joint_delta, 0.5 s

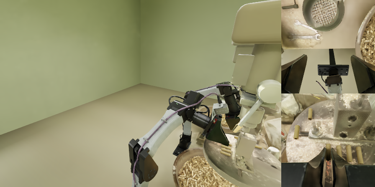R joints 73 99 127 -63 65 31, 244 -10 436, 97 7 -24, 8 -100 2, 9. L joints 11 85 111 -88 6 9, 271 362 320, 48 -1 -88, 1 -100 2, 87. Camera 215 -546 799, -55 75 -36, 80 59 0

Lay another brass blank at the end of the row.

R501497511482491506491
